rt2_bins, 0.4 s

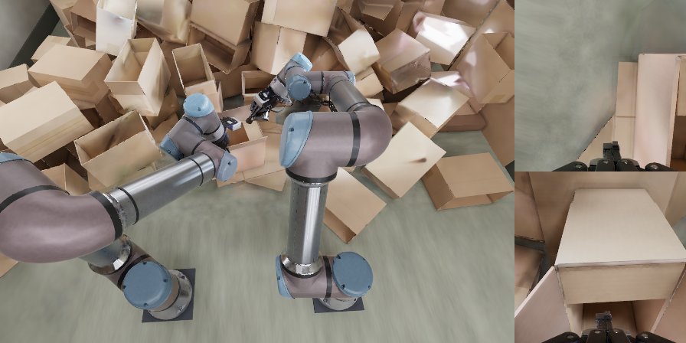R 623 -17 272, -18 64 -74, -97 -26 1, 0. L 443 65 267, 5 -20 -98, 97 26 0, 0. Camera -133 -23 1119, 52 -1 -86, -5 -100 -1

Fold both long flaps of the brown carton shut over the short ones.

0 142 130 141 128 128 128 254 128 128 128 128 128 128 255
